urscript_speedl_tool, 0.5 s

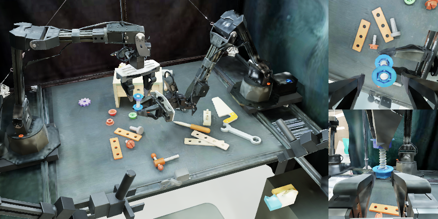R -96 676 875, -86 -21 -46, -47 1 88, 23. L -88 618 874, -8 100 -2, 77 8 63, 51. Camera 831, 0 61 79, 100 0 0

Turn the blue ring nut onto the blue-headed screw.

speedl(in_tool([0.000, 0.000, 0.000, 0.00, 0.00, 0.00]), a=5) # right
rq_move(194) # right
speedl(in_tool([-0.005, 0.003, 0.003, -0.02, 0.00, -1.25]), a=5) # left
rq_move(54) # left
